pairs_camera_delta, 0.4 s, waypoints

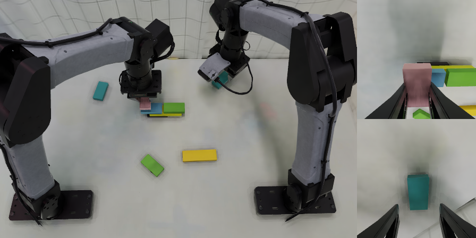R 143 -145 809, -2 41 91, -70 -66 29, 54. L -95 -60 736, 0 42 91, 100 -2 2, 30. Camera 716, 1 -43 -90

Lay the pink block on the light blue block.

R: position x=+2 y=+2 z=+2 rotation rx=-0.4 ry=-0.4 rz=-0.7 grip=+1 | L: position x=+3 y=+3 z=+1 rotation rx=-0.3 ry=+0.1 rz=+0.5 grip=-30
